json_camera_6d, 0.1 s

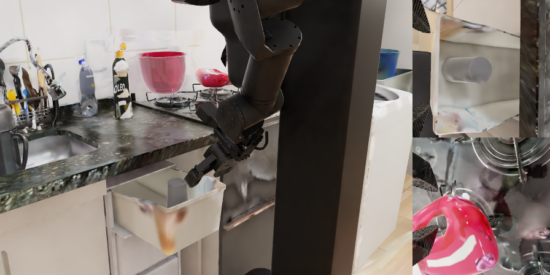R 116 -318 1841, -18 76 63, -95 -29 9, 53. L -17 133 1102, -43 63 65, 71 -22 67, 95. Camera 668, 0 -95 -31
{"right": {"position": [0.116, -0.318, 1.841], "rotation": [-0.248, 0.580, -0.776, -0.952, -0.294, 0.085], "gripper": 0.053}, "left": {"position": [-0.017, 0.133, 1.102], "rotation": [-0.565, -0.746, 0.353, 0.706, -0.215, 0.675], "gripper": 0.095}}

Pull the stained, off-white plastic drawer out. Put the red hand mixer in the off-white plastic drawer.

{"right": {"position": [0.114, -0.324, 1.864], "rotation": [-0.026, 0.689, -0.724, -0.989, -0.121, -0.079], "gripper": 0.052}, "left": {"position": [-0.016, 0.131, 1.104], "rotation": [-0.560, -0.749, 0.356, 0.713, -0.217, 0.667], "gripper": 0.095}}
